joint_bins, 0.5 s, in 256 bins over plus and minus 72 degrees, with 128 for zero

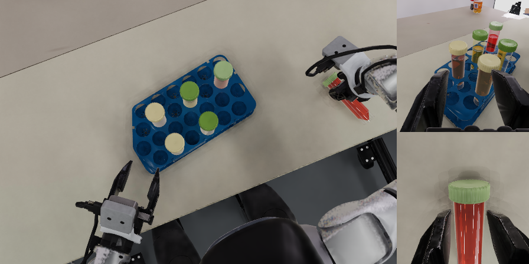R joints -17 -82 14 -1 56 71 29, 211 -333 21, 15 6 -99, 25 -97 -2, 35. L joints 27 59 6 -54 -50 12 -6, 217 87 150, 73 -66 -19, -67 -74 1, 43. Camera 136 23 847, 14 -7 -99, -43 -90 0

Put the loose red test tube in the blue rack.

127 128 129 128 127 128 130 45 129 128 128 128 129 127 128 137
